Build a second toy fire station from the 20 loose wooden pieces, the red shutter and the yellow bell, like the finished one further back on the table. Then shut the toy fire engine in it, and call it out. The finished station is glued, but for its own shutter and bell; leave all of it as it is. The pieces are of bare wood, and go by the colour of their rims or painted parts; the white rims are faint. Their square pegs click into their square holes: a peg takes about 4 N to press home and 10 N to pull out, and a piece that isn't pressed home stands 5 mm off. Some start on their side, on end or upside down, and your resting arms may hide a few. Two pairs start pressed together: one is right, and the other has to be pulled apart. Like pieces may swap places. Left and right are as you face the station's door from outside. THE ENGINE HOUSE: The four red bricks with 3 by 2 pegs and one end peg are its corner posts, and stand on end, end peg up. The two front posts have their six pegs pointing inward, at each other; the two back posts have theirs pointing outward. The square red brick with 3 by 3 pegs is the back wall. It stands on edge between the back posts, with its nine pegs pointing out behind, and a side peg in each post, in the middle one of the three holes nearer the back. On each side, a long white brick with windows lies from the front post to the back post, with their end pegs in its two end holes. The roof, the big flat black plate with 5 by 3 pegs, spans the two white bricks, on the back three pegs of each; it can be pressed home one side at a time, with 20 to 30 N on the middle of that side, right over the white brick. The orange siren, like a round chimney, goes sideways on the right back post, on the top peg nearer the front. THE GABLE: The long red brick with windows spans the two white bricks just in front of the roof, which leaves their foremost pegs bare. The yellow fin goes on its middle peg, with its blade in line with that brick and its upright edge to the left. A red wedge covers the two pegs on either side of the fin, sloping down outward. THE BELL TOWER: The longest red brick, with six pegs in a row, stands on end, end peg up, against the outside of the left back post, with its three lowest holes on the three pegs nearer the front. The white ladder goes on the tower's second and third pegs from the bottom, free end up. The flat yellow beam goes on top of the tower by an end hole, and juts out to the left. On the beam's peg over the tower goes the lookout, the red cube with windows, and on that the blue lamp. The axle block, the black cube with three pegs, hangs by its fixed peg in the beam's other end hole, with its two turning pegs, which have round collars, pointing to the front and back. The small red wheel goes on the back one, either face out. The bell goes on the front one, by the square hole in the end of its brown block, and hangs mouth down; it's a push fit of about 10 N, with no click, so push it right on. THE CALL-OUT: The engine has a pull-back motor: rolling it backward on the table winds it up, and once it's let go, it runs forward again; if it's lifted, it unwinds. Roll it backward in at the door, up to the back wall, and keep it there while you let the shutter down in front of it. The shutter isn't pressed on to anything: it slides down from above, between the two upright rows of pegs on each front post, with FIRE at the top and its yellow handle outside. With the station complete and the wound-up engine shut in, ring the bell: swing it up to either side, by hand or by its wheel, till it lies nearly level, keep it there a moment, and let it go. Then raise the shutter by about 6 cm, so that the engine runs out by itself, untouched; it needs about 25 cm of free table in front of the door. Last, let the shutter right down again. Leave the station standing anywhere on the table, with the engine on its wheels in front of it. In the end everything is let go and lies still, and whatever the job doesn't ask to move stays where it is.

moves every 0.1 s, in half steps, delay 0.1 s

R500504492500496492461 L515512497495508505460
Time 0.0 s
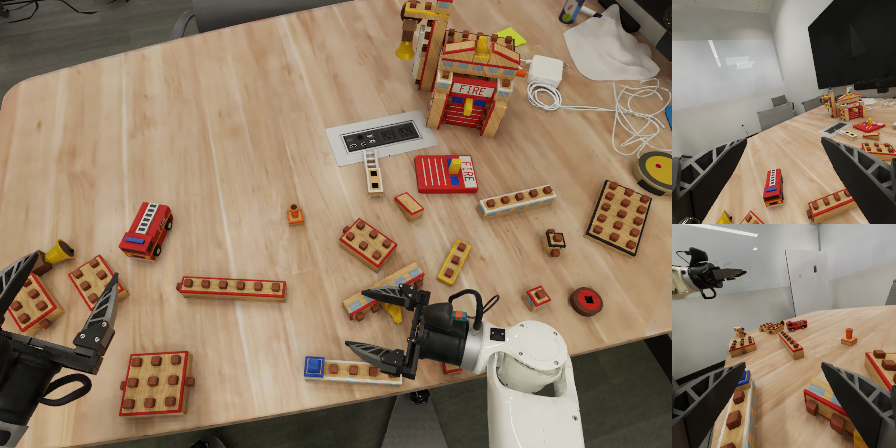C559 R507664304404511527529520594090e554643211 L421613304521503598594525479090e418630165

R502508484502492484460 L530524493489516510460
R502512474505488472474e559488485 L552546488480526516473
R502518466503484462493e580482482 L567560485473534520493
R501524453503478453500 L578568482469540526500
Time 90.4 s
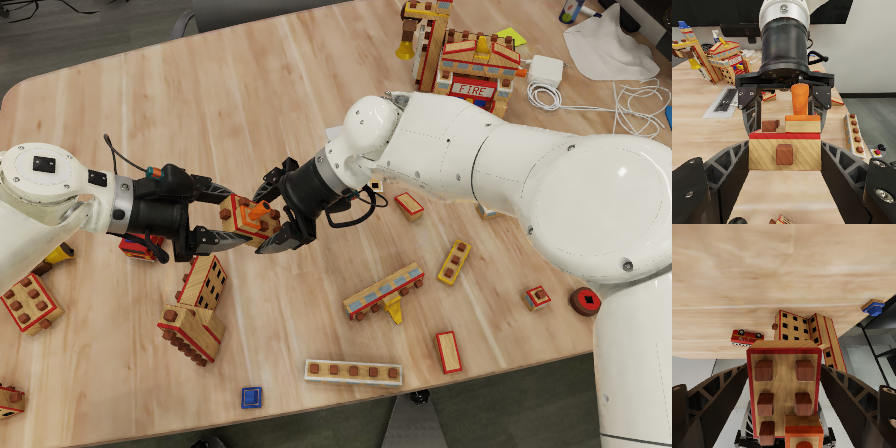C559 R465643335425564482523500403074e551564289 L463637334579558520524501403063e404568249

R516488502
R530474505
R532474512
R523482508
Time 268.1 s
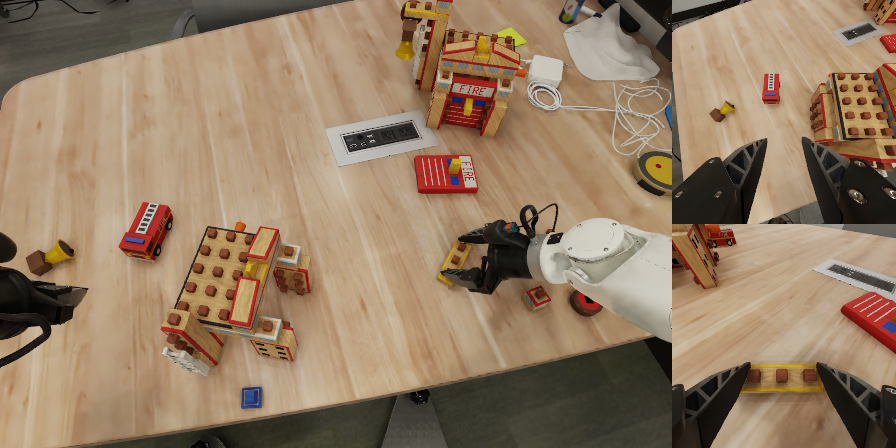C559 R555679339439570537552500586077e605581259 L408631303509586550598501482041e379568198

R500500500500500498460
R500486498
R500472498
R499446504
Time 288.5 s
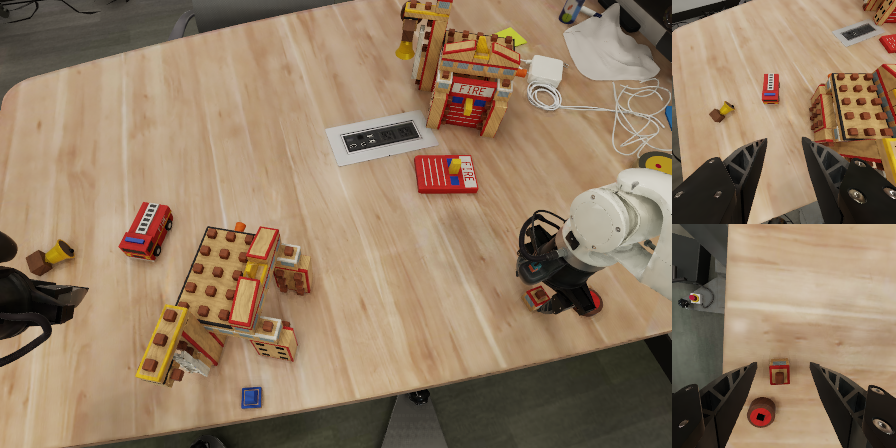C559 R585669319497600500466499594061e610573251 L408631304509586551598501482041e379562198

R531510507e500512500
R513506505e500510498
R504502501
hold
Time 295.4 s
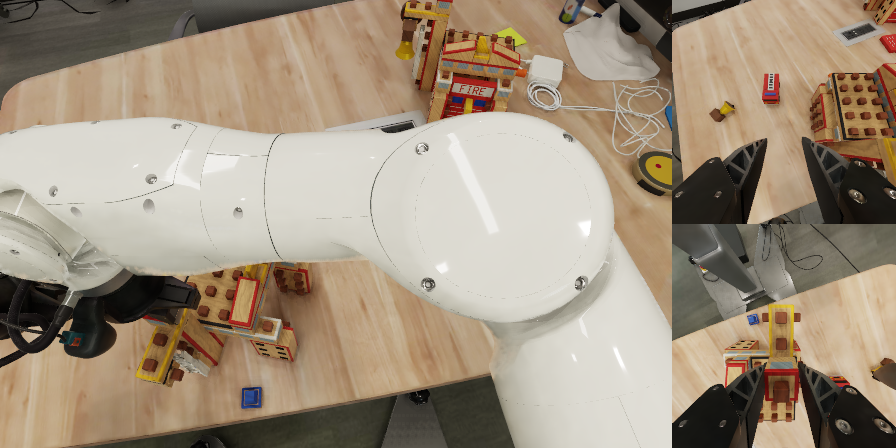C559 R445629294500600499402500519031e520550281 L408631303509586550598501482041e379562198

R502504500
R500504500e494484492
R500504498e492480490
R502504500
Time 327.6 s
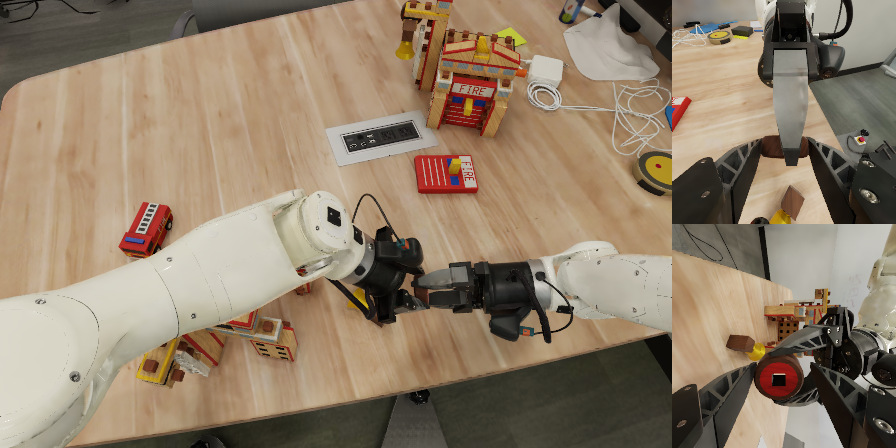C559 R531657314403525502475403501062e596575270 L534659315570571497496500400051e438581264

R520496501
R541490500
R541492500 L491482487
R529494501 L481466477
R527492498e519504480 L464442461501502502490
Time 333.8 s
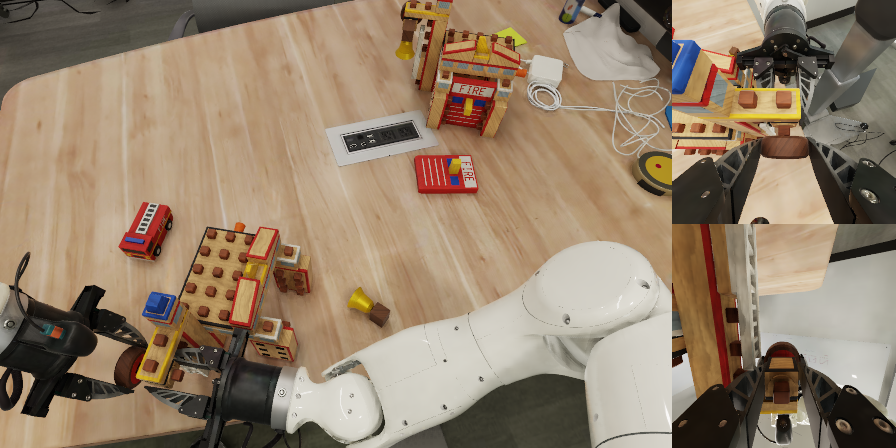C559 R439641279401500517483500401031e564596284 L432643281549587492482501402051e381567212

L503498503e501488502
L504500499
L506500499
L506498501
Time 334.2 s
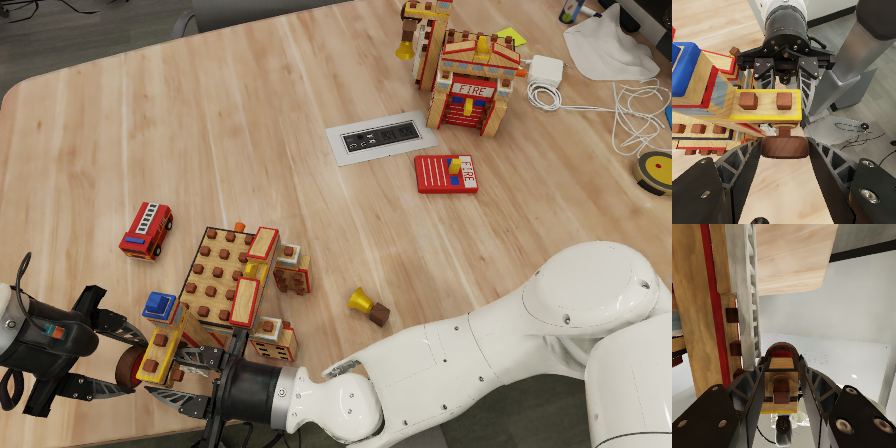C559 R439641279401500517483500401032e564596284 L432643281549587492482501402051e381566212

L504498501
hold
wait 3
L502498500
L504498501
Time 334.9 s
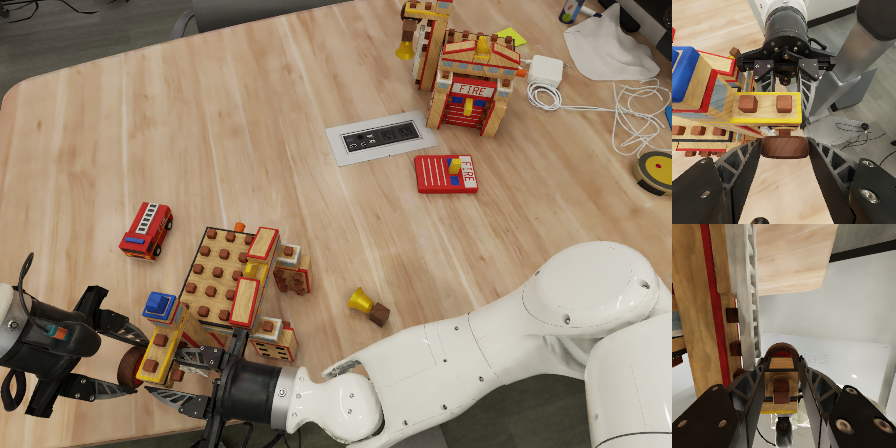C559 R439641279401500517483500401032e564596284 L433643281549587493482502402051e381566212

L506498499
L506498499
L506498499
L509498498
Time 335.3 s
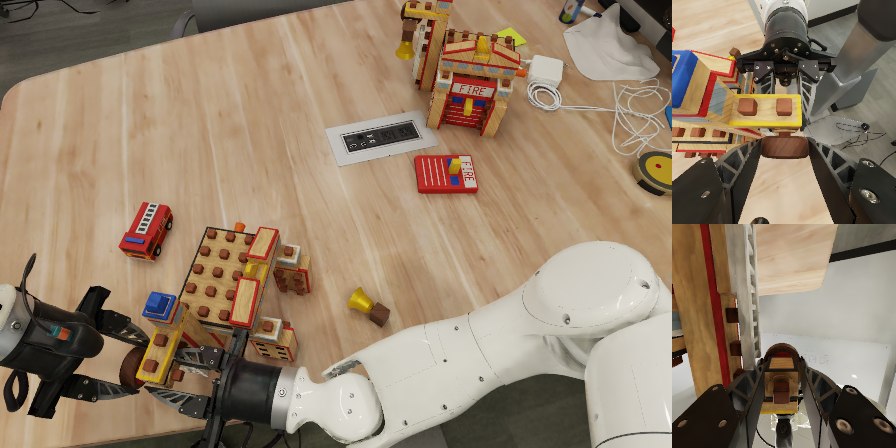C559 R439641279401500517483500401032e564596284 L434643281549587493482502402051e381566212

L509496498
R500498500 L511496498
L511496498499502498490
L511496496
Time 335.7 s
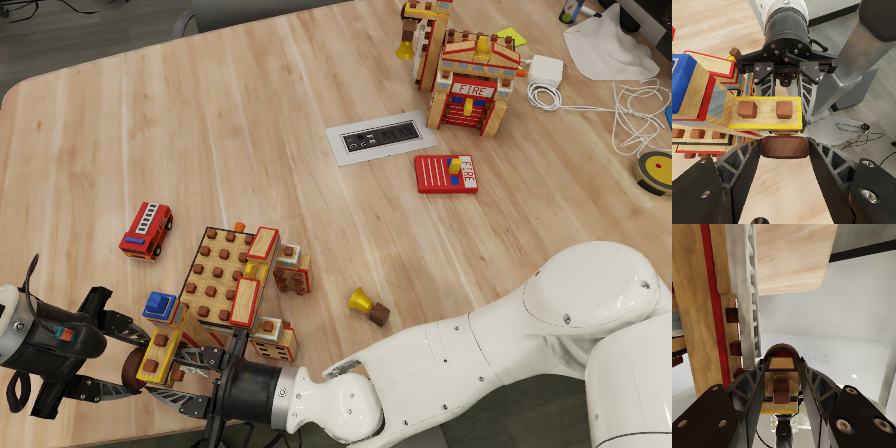C559 R439641279401500517483500401032e564596284 L434643280548587493483502402051e381566212

L513496497
L513496499
L511496498e501490504
L504498499
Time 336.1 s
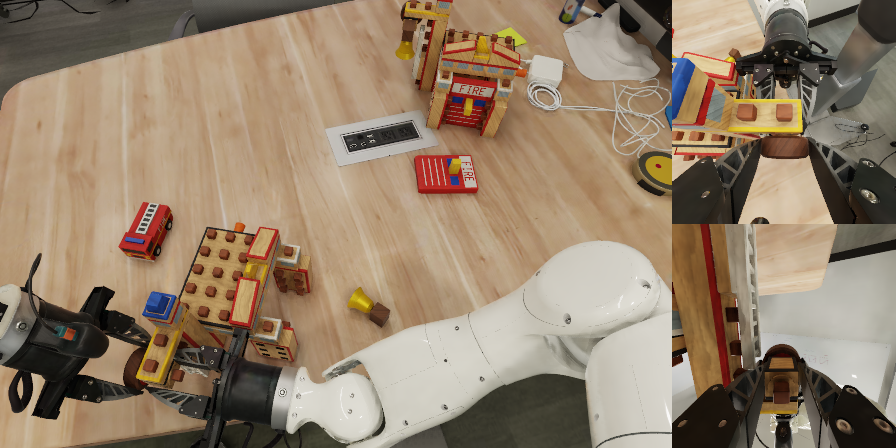C559 R439641279401500517483500401032e564595284 L435643280549587492483501402051e381566212

R500500500 L500500500
L500500502
hold
hold
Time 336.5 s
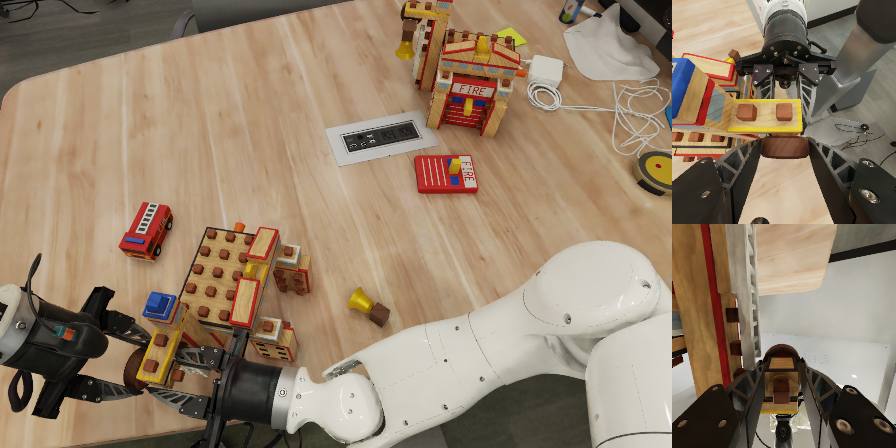C559 R439641279401500517483500401032e564595284 L435643280549587492482501402051e381565213

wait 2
R500500500500500500515
R500500500500500500515
R500500500500500500513
hold
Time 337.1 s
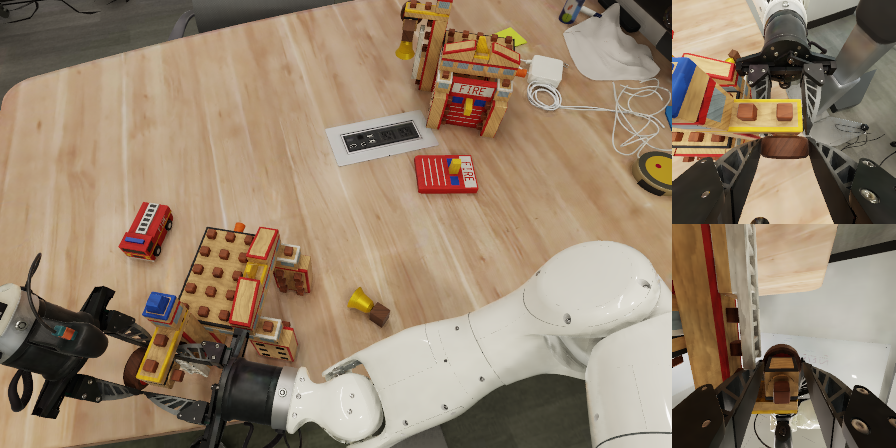C559 R439641279401500517483500401044e564595284 L435643280549587492482501402051e381565213

hold
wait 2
R513500499
R526500496
R547502495
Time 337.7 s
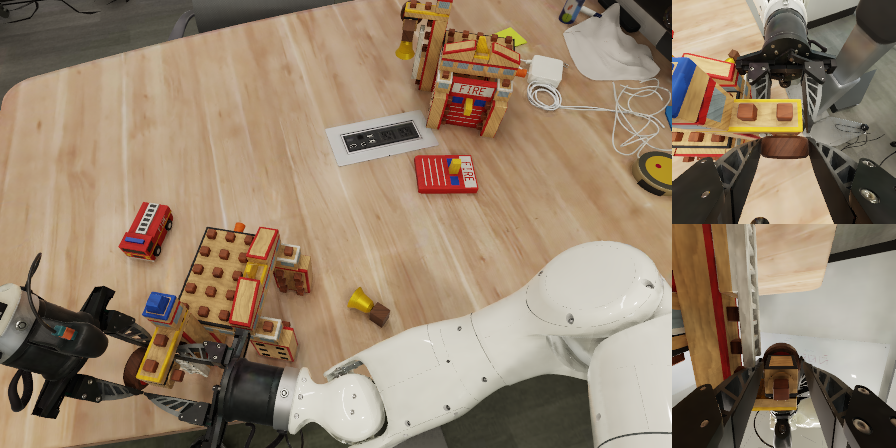C559 R441641279401500517483500401045e566595283 L435643280549587492482501402051e381565213

R559500494
R576494508493504486500
R588484521490508475500
R597466542486512466500
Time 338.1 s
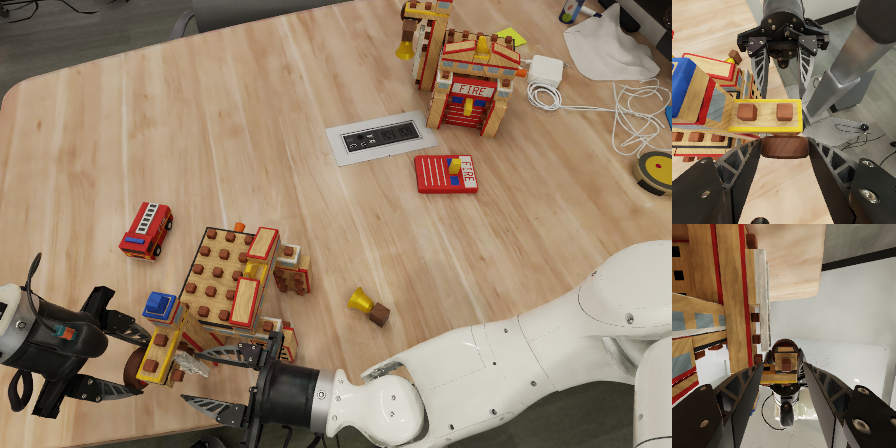C559 R454640279402508519481498402045e578589280 L435643280549587492482501402051e381565213

R603462551481514458500e623408424
R607462560484514457508e618426403
R608472563484514457508
R610482565484516457500
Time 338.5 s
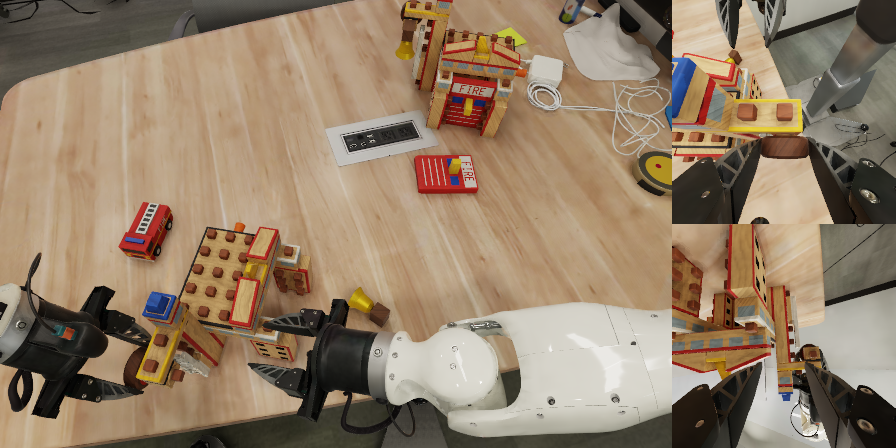C559 R476637289412542523471493405050e600573266 L435643280549587492482501402051e381565213

R610486565483516459500
R597518560484516457500
R587546558484518455500
R572580542481516452500 Le502488500
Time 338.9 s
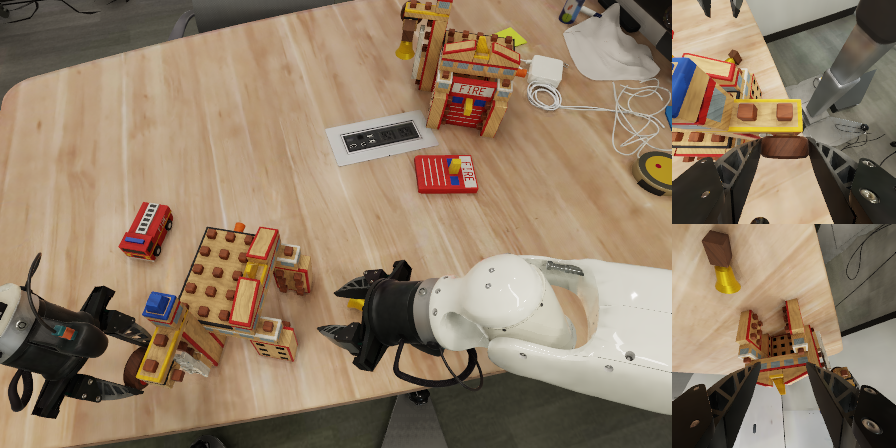C559 R498640301435572524458492410052e608568255 L435643280549587492482501402051e381565213

R563594538482514455500 Le502488500
R555598528481512458500e455506561
R554594525483512461500e452516556
R539576519487510470500
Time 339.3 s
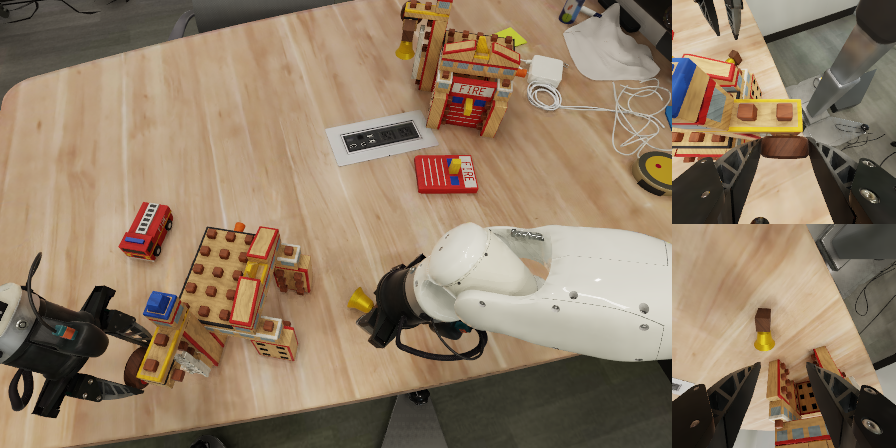C559 R512659308464592518446496416052e600566265 L435643281549587492482501402051e381564213

R531560516490508475500
R522542509492506482500
R517530506495504488500
R510516502495502495500
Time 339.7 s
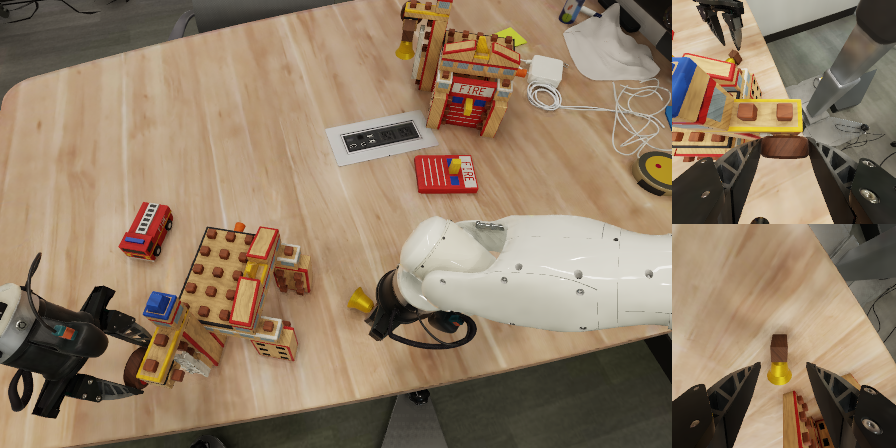C559 R517669312480597514442500419052e592567273 L435643280549587492482501402051e381564213

R504508499e490492506
Re495490505
hold
hold
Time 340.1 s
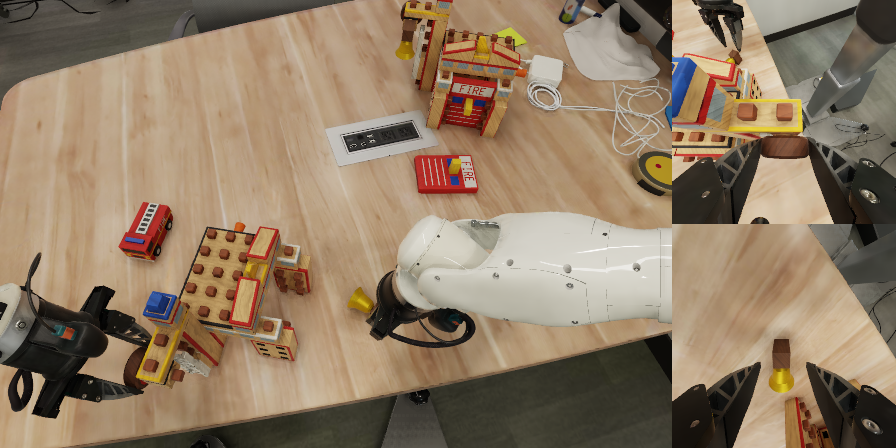C559 R518671312482598512441499419052e591567274 L435643280549587492482501402051e381564213

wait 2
R498518501
R495538503
R498550501
R498548501
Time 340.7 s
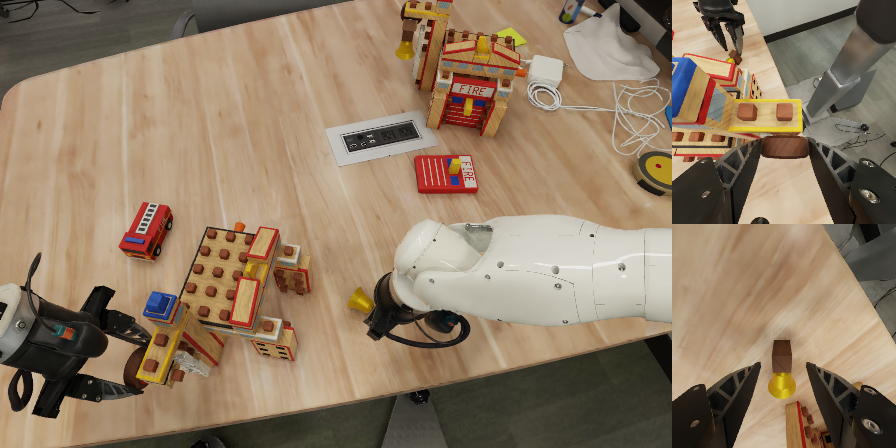C559 R517675313481597513441499419052e589568276 L435643280549587492482501402051e381563213

R498538501
R498528501
R498516501
R498510500
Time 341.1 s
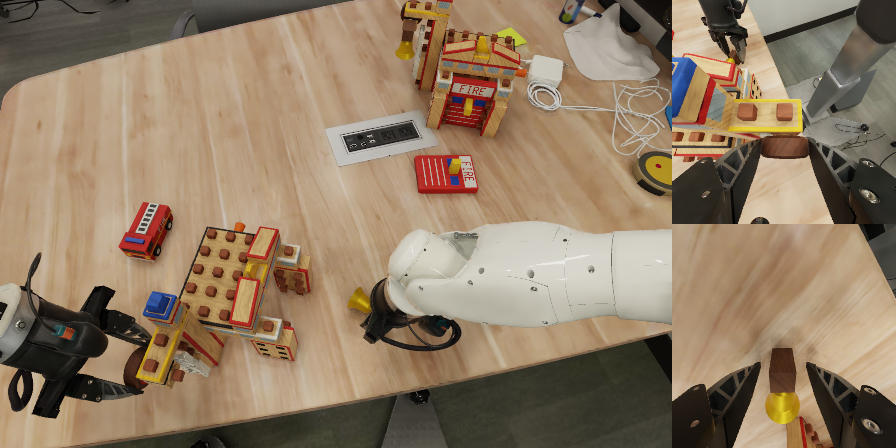C559 R517682313482598512441499419052e586571278 L435643280549587492482501402051e381563213

R500506498502500499460
R500504498502500499460
R499502496500500500462
R500502498500500500477
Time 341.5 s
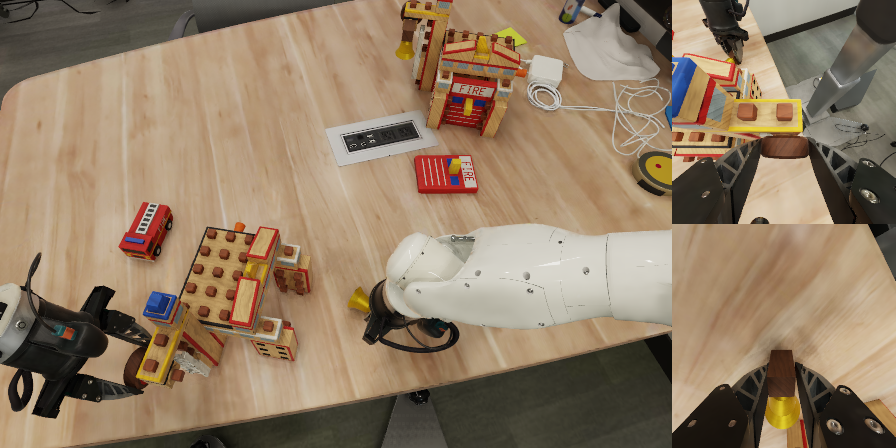C559 R516683313482598513441500419024e585571279 L435643280549587492482501402051e381563213

R500502498500500500477
R500502498498500500477
R500488498
R500474498
R500446502
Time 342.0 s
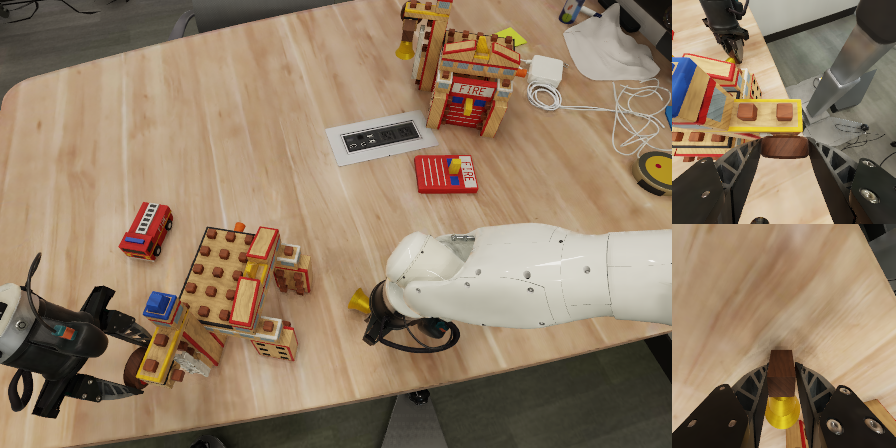C559 R517682313483598512441499419024e585571278 L435643280549587492482501402051e381563213

R499426506
R494448509
R494480507
hold
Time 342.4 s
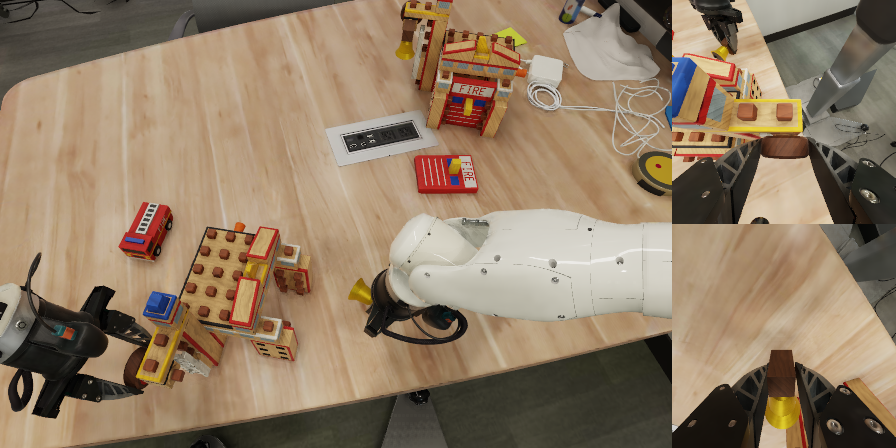C559 R516672313482598512441500419024e588567276 L435643280549587492482501402051e381563213

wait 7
R496488491493508504490
R493480480486516507490
R487464470477526511490
R483454459470534513490
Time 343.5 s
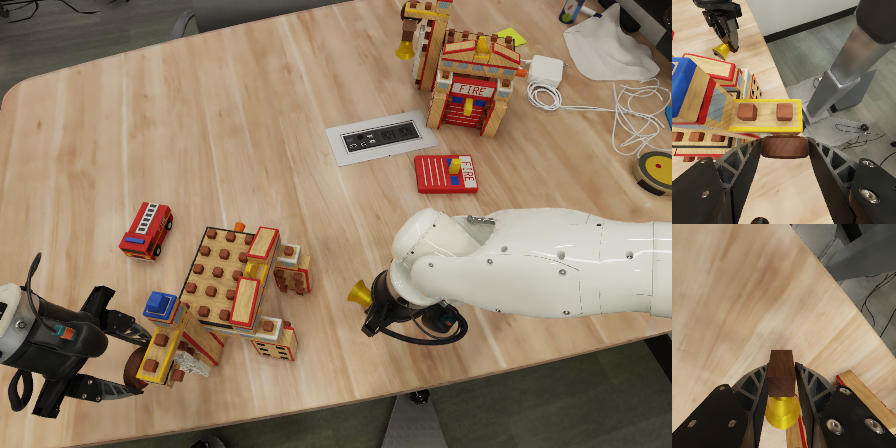C559 R515669309480598506434491425024e590566275 L435643280549587492482501402051e381563213

R478444454465540516490
R476440445458544519490e519476480
R476436445458546519490e523476475
R481438448459548517490
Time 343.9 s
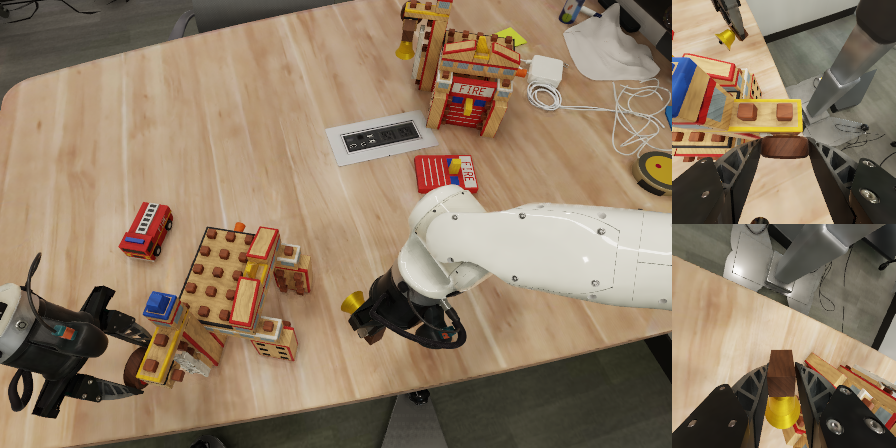C559 R511657298466593486418464455024e594563271 L435643280549587492482501402051e381563213

R479440443458548519490
R478440445458546519490
R479440443457546518490
R479440443457548518490
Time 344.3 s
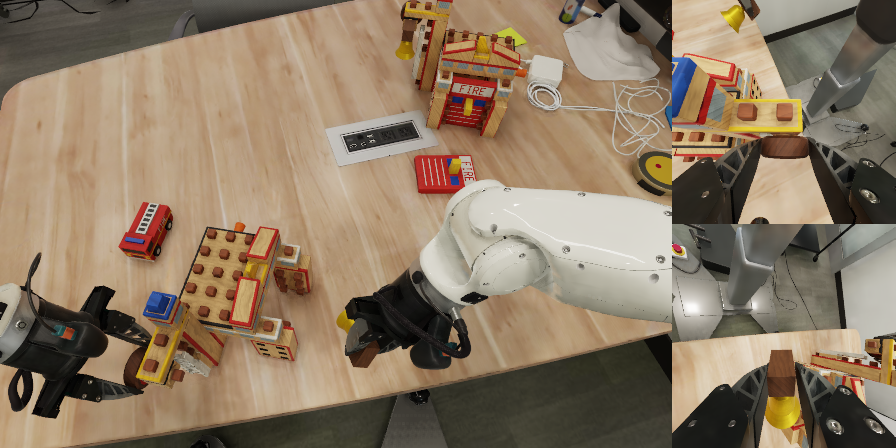C559 R506644286447581474416445500024e601562263 L435643280549587492482501402051e381563213

R464458444458546519490
R447476448458546519490
R436492448455546518490
R431500446455546518490e502530500
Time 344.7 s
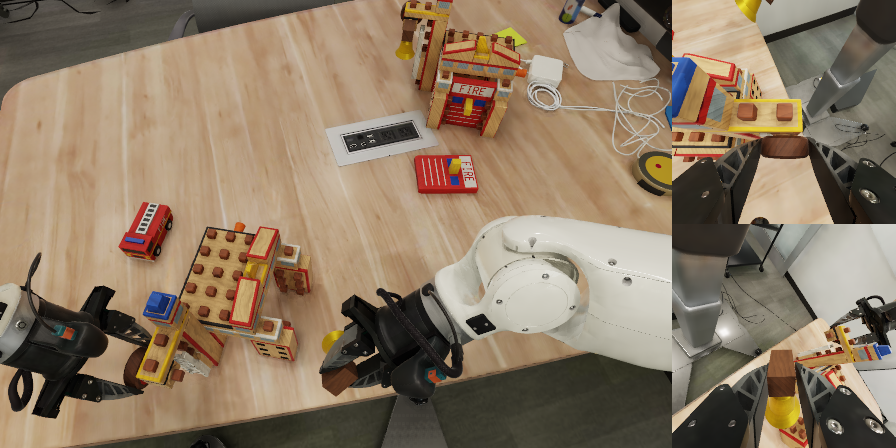C559 R496636276427563474433441546024e606565257 L435643280549587492482501402051e381563213

R428504448455544518490e498532508
R426500447454544520490
R427502470455546518490
R427504489455544518490
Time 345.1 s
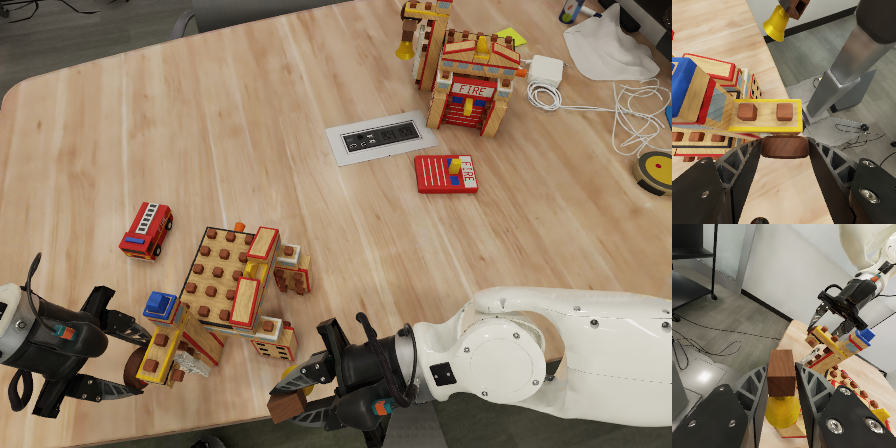C559 R481635268411544486464455582024e605570260 L435643280549587492482501402051e381563213

R425506513457544518490
R424506525457544518490
R429506530459542517490
R432508525461538515490e445560540
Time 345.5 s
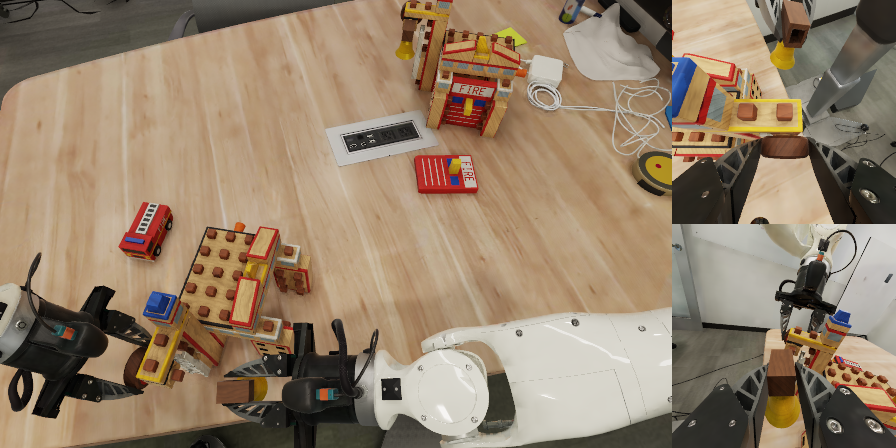C559 R465635273405529506501482598024e595576271 L435643280549587492482501402051e381563213

R444524518473526510490e449560531
R454540512484516506490
R471540508493508502490
R484534500
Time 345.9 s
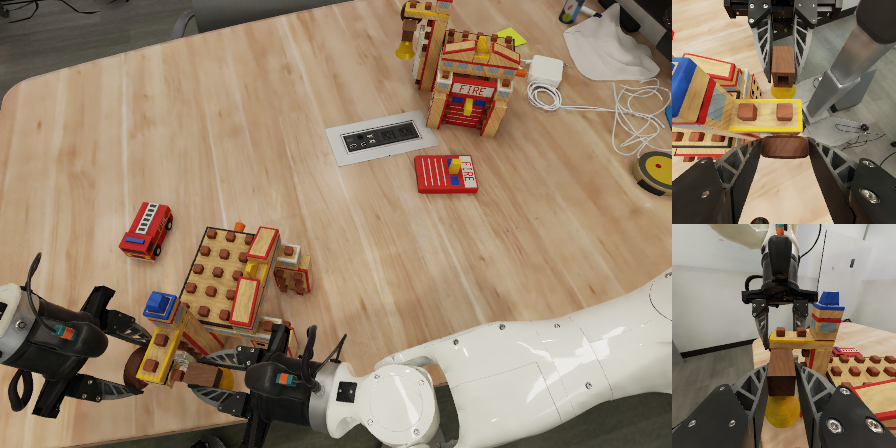C559 R454639277405524518519499598024e585586277 L435643280549587492482501402051e381563213

R494518501
R498506500
hold
hold
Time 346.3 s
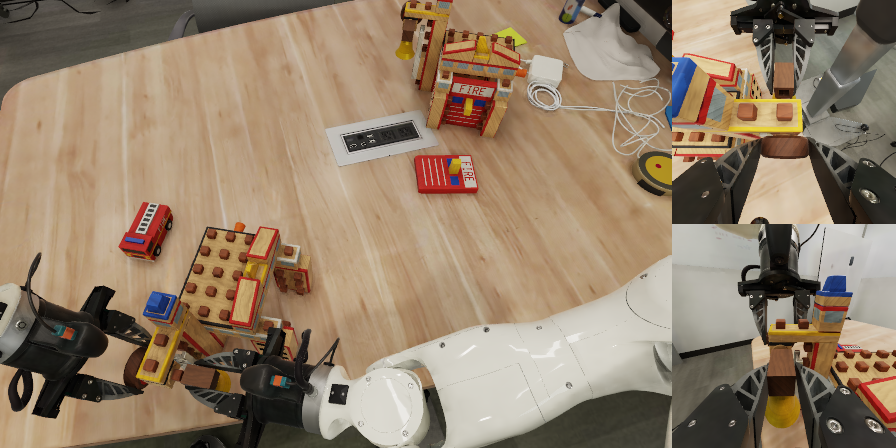C559 R453642277405525519519499598024e582588278 L435643280549587492482501402051e381563213

R496506499
R492510498499500498490
R494508499
R496504499
hold
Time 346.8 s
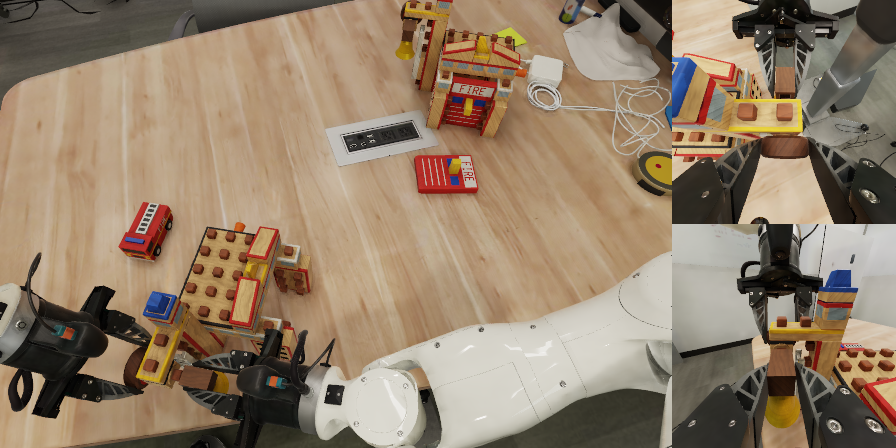C559 R452644277405526518519500598024e581589279 L435643280549587492482501402051e381563213

R498502500
R496500501
R496500501
R496502501
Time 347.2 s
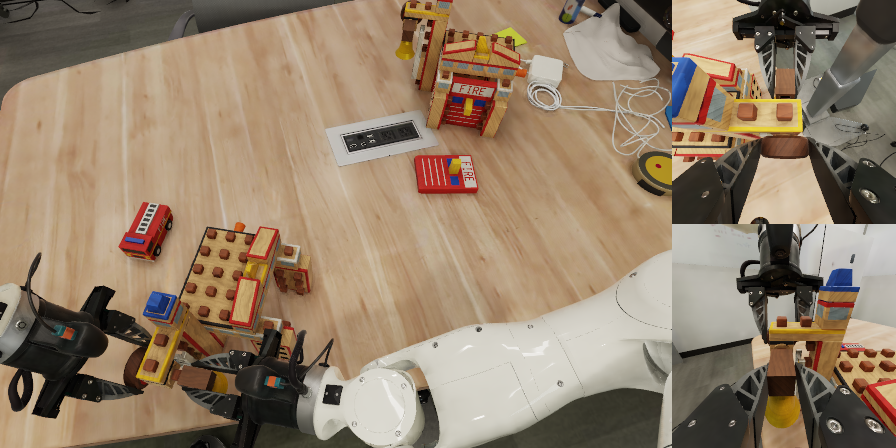C559 R452644277405526518519500598024e581589279 L435643280549587492482501402051e381563213

R498502501
R496502501
R496500501
R496500501
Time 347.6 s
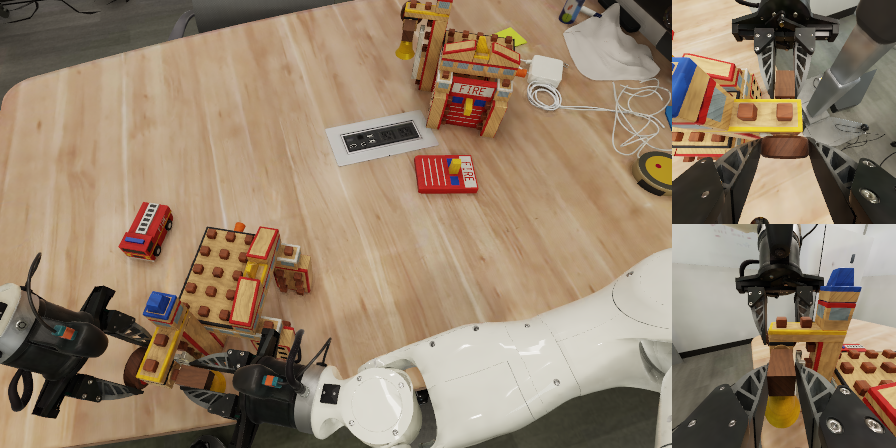C559 R451644277405526518519500598024e580589279 L435643280549587492482501402051e381563213

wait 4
R498500501 L500498500
R496498501 L502498500
R494498501 L504498499
R494498501 L504498499
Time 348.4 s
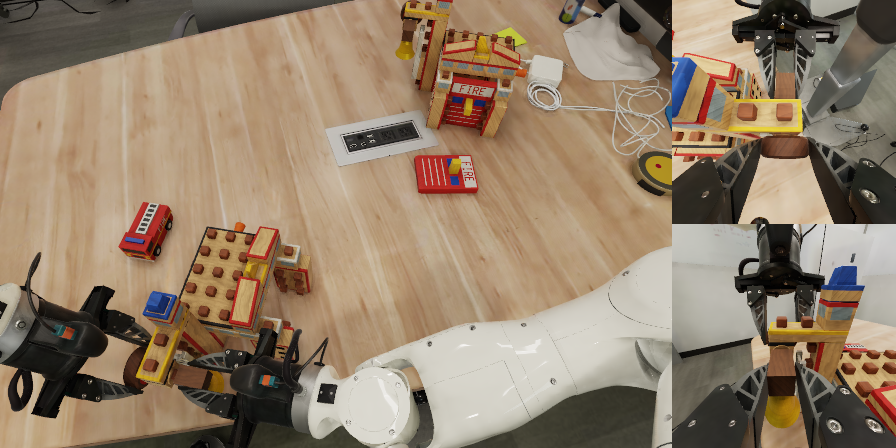C559 R450644277405526518519500598024e579589280 L435643280549587492482501402051e381563213

R494496501 L506498499499500498490
R494496501 L507496498
R492496500 L509496498
R492496500 L511496498501502496490
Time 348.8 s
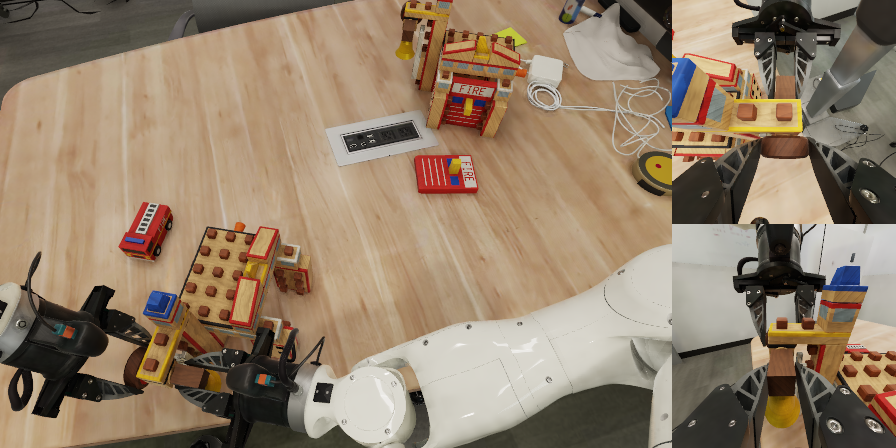C559 R449644277405526519519500598024e578590280 L435643280549587492482501402051e382563213

R494496501 L511496496
R492494500 L513496497
R494494501 L513496497
R494494499 L513496497
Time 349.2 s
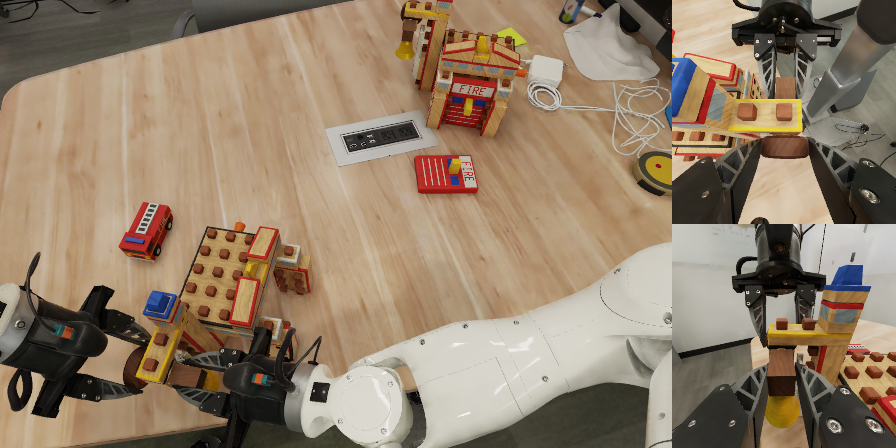C559 R448644278405526519519500598024e578590280 L435643281549587492482501402051e381563213

R496494499 L515496497
R496494499 L515496495
R496494499 L515496495
R496494499 L515496497
R496496499 L511496498
R498498500 L506498499499502498490
R500500498 L502500499500500500490
L502500499
hold
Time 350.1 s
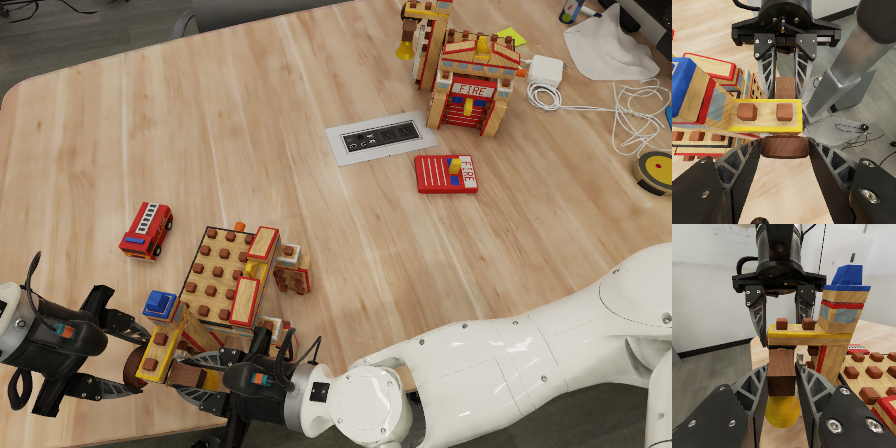C559 R448644278405526519519500598024e577590280 L435643281549587492482501402051e382563213

hold
hold
hold
R500500498500500500519 L502500499500500498519
R500500498500500500519 L502500499500500500519
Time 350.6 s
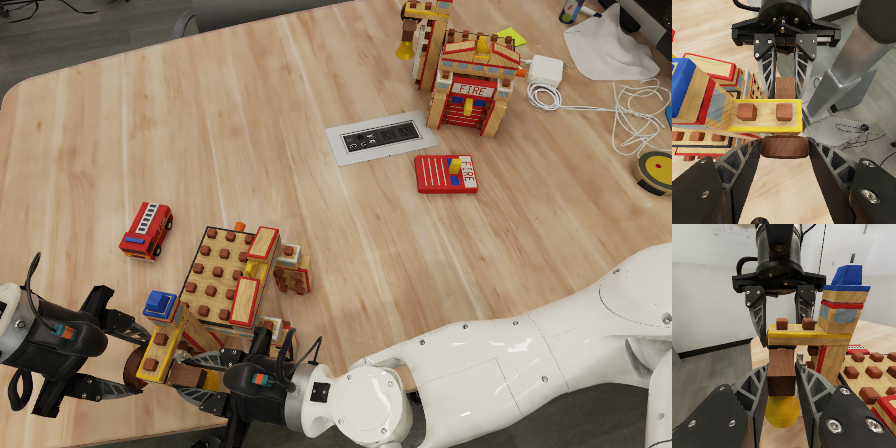C559 R448644278405526519519500598025e578590280 L435643281549587492482501402052e381563213

R500500500500500500516 L500500500498500500516
L496500501
L496500501
hold
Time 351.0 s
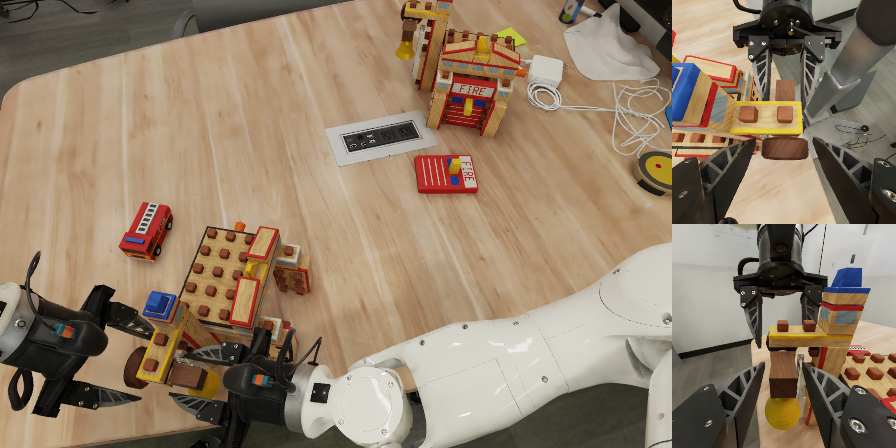C559 R448643277405525518519500598042e578590280 L435643281550586492482501402068e382563213

hold
R513498497 L492490500
R526494496 L485478503
R545490492 L475460510504502501500
R558486491 L468448513
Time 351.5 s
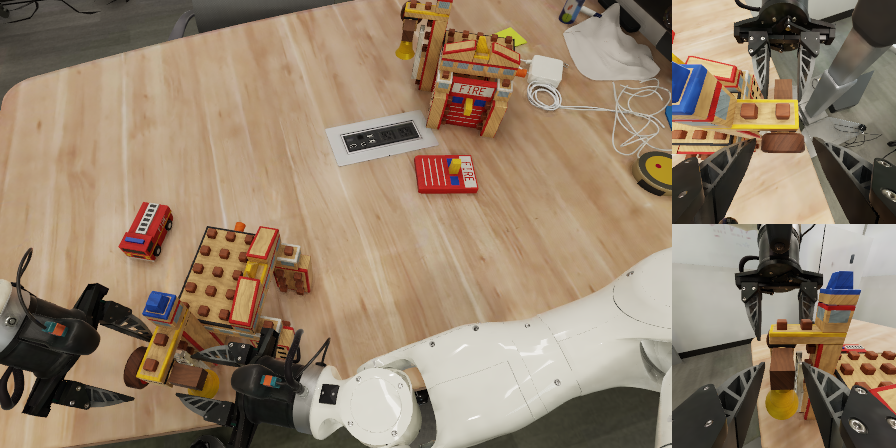C559 R452643277405526519519500598042e582588278 L433640280550586491481500402068e382563213

R577494506 L463470532514514510500
R589500523 L464498549527526517500
R604512545e586478422 L469524560534536522500
R610516557e580482416 L468538566537540525500
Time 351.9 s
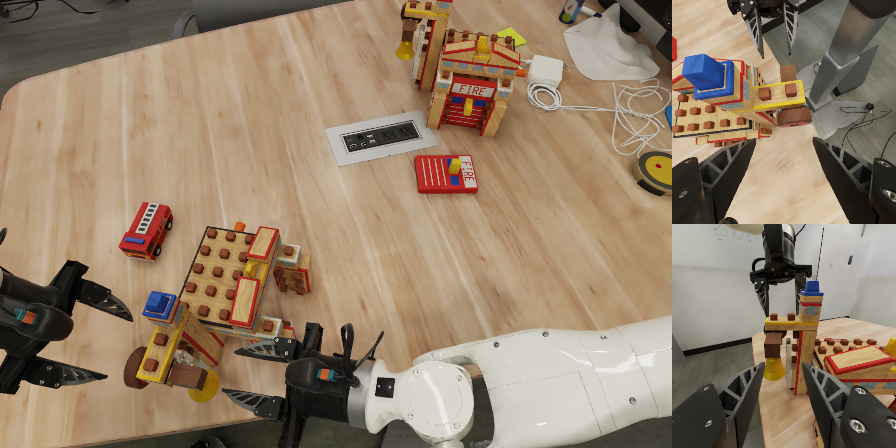C559 R468642279405525518518500598042e596583269 L426636288541591497467512406068e382561214

R616520567 L473544563535540527513
R614518566 L471546561535540527513
R616520567 L473546561535542527507
R616520565 L471546561533540524500
